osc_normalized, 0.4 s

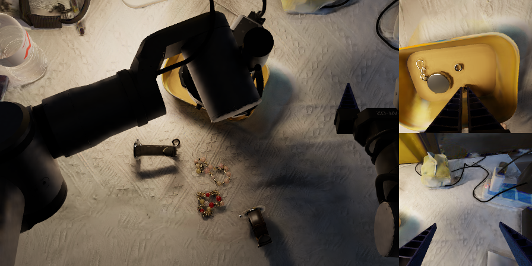R 439 -223 91, 81 11 -58, 14 -99 0, 103. L 407 29 24, 13 -4 -99, -39 -92 -1, 10. Camera 184 28 1011, 16 2 -99, 14 -99 0

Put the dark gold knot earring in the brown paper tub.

[0.000, 0.000, 0.000, 0.000, 0.000, 0.000, -1.00, 0.000, 0.002, -0.002, 0.000, 0.003, -0.001, 0.59]
